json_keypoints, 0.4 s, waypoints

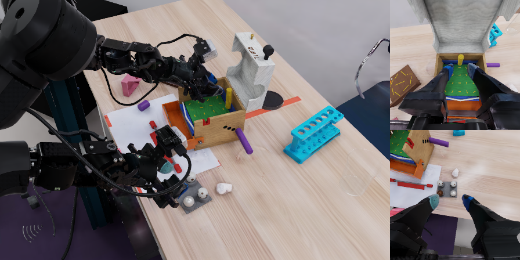R 153 -198 121, 67 12 -74, 16 -99 -1, 49. L 349 7 136, 82 -9 -57, -13 -99 -3, 29. Camera -18 -644 771, 29 62 -73, 91 -43 0
{"right": {"points": [72.5, -212.1, 209.5, 147.0, -163.8, 121.7, 158.1, -231.6, 120.8]}, "left": {"points": [250.8, 18.0, 204.6, 345.6, -17.4, 135.6, 352.0, 31.4, 136.8]}}

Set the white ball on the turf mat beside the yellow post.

{"right": {"points": [87.0, -194.7, 145.8, 155.8, -165.3, 47.1, 155.3, -226.5, 47.5]}, "left": {"points": [248.8, 16.1, 204.6, 343.0, -20.5, 135.2, 349.4, 29.5, 135.8]}}
